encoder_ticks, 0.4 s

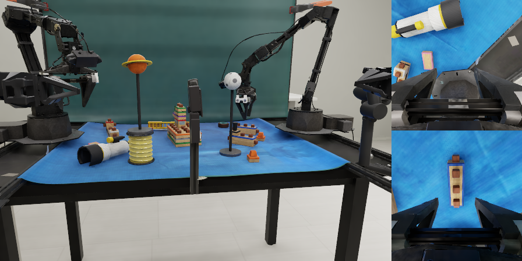R joints -30 -12 49 -1 54 5, 120 -271 82, 1 -1 -100, 83 -56 1, 56. L joints -48 -31 46 -1 75 4, -138 349 170, -1 1 -100, -62 79 1, 56. Camera -979 107 274, 96 -14 -22, -15 -99 0
1707,1913,2601,2034,2658,2106,56,1506,1694,2567,2041,2905,2096,56

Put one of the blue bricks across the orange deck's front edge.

1707,1913,2601,2034,2658,2106,56,1477,1732,2565,2045,2870,2049,56
